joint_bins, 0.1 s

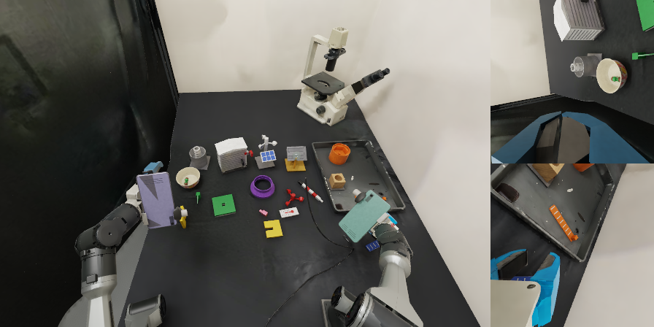R joints -38 62 -27 38 16 26, 290 -488 75, 60 -36 -72, 38 -66 65, 38. L joints 18 54 -59 -34 51 -99, 331 258 268, 87 -16 -47, -47 8 -88, 48. Camera -112 -6 858, 66 1 -75, 1 -100 -1

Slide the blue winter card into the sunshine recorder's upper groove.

125 131 122 123 138 118 65 128 128 128 128 128 128 82
